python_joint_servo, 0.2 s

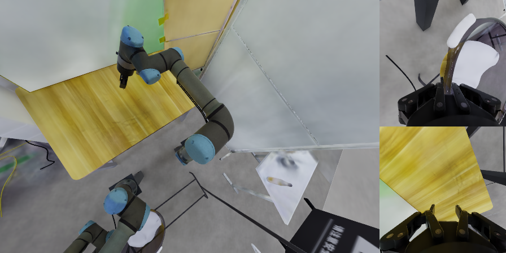R joints 97 -84 86 -105 -74 -51, 563 -30 1071, 18 30 -94, -87 50 0, 61. L joints 199 -28 132 -183 -71 -32, -314 543 450, -26 -29 -92, -60 -70 38, 14. Camera 85 22 1710, 7 -38 -92, -53 -80 29
right.servo_j([1.685, -1.464, 1.501, -1.841, -1.296, -0.886])
right.gripper.move(0.061)
left.servo_j([3.465, -0.497, 2.312, -3.194, -1.240, -0.559])
left.gripper.move(0.014)

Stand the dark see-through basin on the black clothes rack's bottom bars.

right.gripper.move(0.062)
left.servo_j([3.643, -0.370, 2.207, -3.297, -1.204, -0.315])
left.gripper.move(0.000)
